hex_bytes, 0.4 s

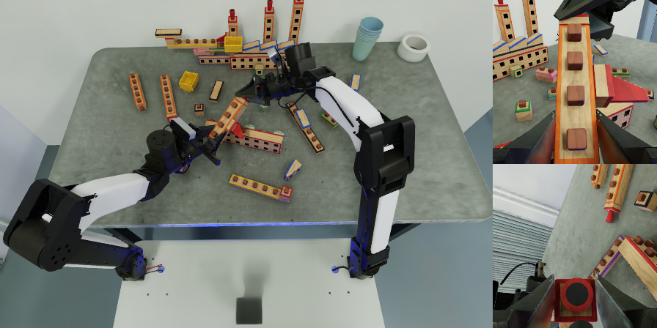R -22 606 541, -92 39 6, 38 85 38, 31. L -86 659 463, 69 20 70, 71 -1 -70, 31. Camera 823, -1 88 48, 100 1 0

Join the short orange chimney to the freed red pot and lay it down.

7C080282D8117B582763584779F79285C834808FFF
